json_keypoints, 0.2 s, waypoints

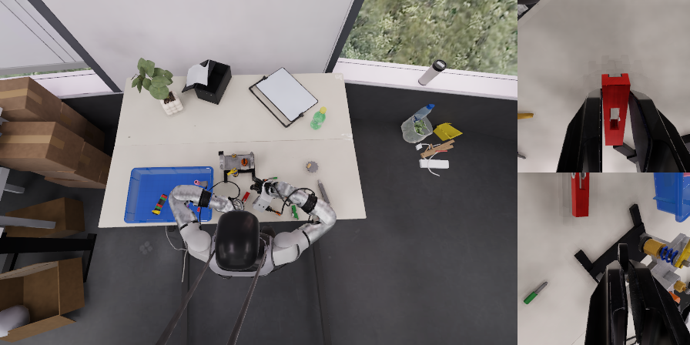R 239 -32 149, 23 55 -80, 27 75 60, 5. L 177 30 40, 24 -12 -96, 47 88 0, 18. Camera 19 -43 1053, 30 0 -95, 3 -100 1
{"right": {"points": [211.0, -98.2, 244.6, 235.5, -41.4, 141.0, 242.3, -22.5, 156.0]}, "left": {"points": [147.9, 44.7, 155.2, 185.7, 46.6, 39.7, 168.1, 13.3, 39.6]}}

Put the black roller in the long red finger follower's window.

{"right": {"points": [211.0, -98.3, 244.6, 236.2, -39.6, 142.6, 241.6, -24.5, 154.5]}, "left": {"points": [148.5, 43.7, 159.1, 182.3, 39.2, 43.4, 171.3, 18.6, 43.4]}}
